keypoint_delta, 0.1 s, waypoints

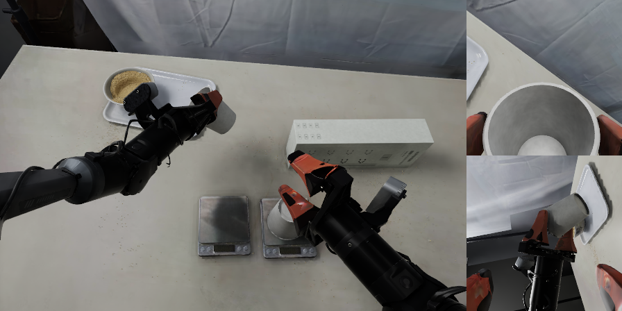R 93 423 206, -54 15 83, 0 98 -18, 84. L -65 483 394, 44 34 83, 71 -70 -9, 77. Camera 642, 0 86 50, 100 0 0

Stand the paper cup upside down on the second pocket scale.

R500506499503499503497507494 L509496470499480500535499490
